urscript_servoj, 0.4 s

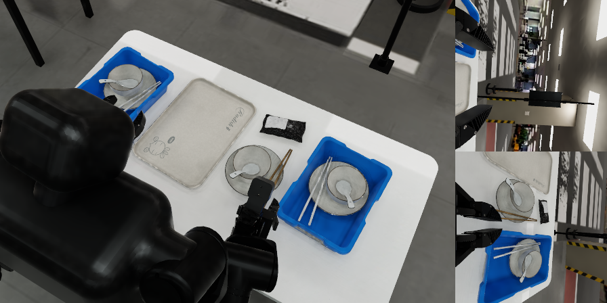R joints 30 -16 -3 -150 -28 64 -17, 352 -231 173, 75 4 -66, 7 -100 2, 14. L joints 34 1 0 -115 4 -22 -5, 398 214 269, 98 -7 17, -8 -100 6, 94. Camera -151 -386 1285, 45 25 -86, 49 -87 0
servoj([0.5296, -0.2780, -0.0501, -2.6124, -0.4804, 1.1189, -0.2886]) # right
rq_move(217) # right
servoj([0.5954, 0.0123, 0.0059, -2.0142, 0.0694, -0.3910, -0.0939]) # left
rq_move(0) # left

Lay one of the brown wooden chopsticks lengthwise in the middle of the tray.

servoj([0.3753, -0.2146, -0.0425, -2.5393, -0.6571, 1.3533, -0.4599]) # right
rq_move(219) # right
